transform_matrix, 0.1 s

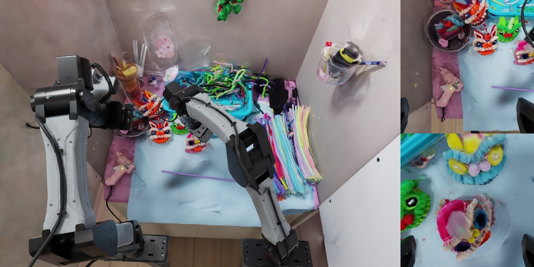R 390 37 104, 26 -15 -95, -59 -81 -3, 97. L 277 260 320, 49 0 -87, -1 -100 -1, 98. Camera -106 1 860, 54 3 -84, 4 -100 -1
right matrix: 0.768 -0.585 0.259 0.390 -0.567 -0.810 -0.149 0.037 0.297 -0.033 -0.954 0.104; gripper: 0.097
left matrix: 0.873 -0.009 0.488 0.277 -0.013 -1.000 0.004 0.260 0.487 -0.010 -0.873 0.320; gripper: 0.098

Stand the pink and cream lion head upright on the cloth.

right matrix: 0.815 -0.537 0.217 0.382 -0.517 -0.844 -0.142 0.042 0.260 0.004 -0.966 0.088; gripper: 0.098
left matrix: 0.873 -0.009 0.488 0.277 -0.013 -1.000 0.004 0.260 0.488 -0.009 -0.873 0.320
